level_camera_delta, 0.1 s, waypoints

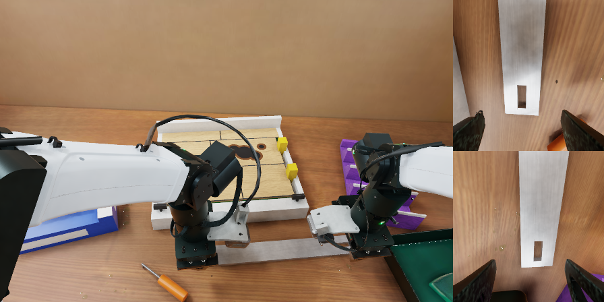R 259 545 316, -2 100 8, -12 -8 99, 70. L -36 541 292, 7 99 8, 12 8 -99, 70. Camera 590, 2 69 72, 100 -3 0

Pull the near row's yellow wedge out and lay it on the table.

R502491504505501498501 L501493499502501500499
